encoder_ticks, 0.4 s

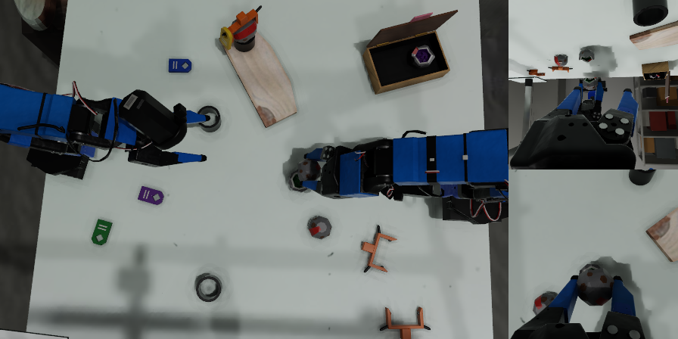R joints 0 -2 34 32 -94, -7 -75 84, -4 45 -89, 100 -5 -6, 35. L joints -7 -54 62 25 92, 5 97 128, -1 -83 -56, 100 -2 1, 49. Camera -118 1 722, 16 2 -99, 12 -99 0
2052,2025,2430,2408,976,35,1973,1436,2753,2338,3096,49

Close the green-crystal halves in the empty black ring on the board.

2038,2095,2377,2499,919,0,1981,1393,2784,2352,3114,50
